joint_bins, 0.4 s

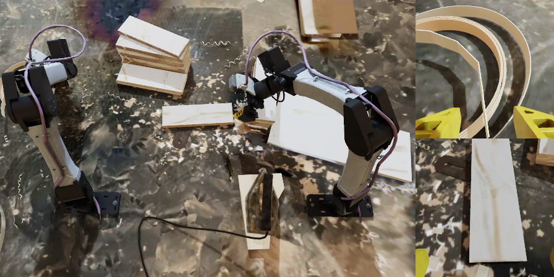R joints 32 109 77 -28 -42 -49, 313 -70 109, -5 76 -65, 100 6 -1, 94. L joints 13 125 78 -4 -44 -40, 463 627 40, 28 78 -56, 94 -34 -1, 41. Camera -179 6 962, 39 1 -92, 1 -100 -1

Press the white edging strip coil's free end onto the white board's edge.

128 128 128 128 128 128 255 128 128 128 128 128 128 109
